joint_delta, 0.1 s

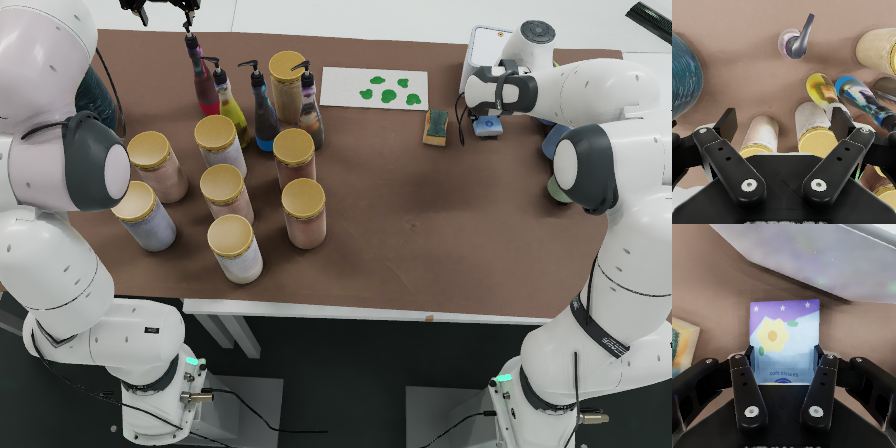R joints 8 25 -3 -112 3 146 -5, 655 -334 18, 16 3 -99, 17 -99 0, 56. L joints -4 8 -1 -85 0 95 -5, 614 396 330, 2 1 -100, 6 -100 -1, 87. Camera -196 18 1077, 44 2 -90, 5 -100 0

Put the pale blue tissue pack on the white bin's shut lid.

R502440497491494447504479
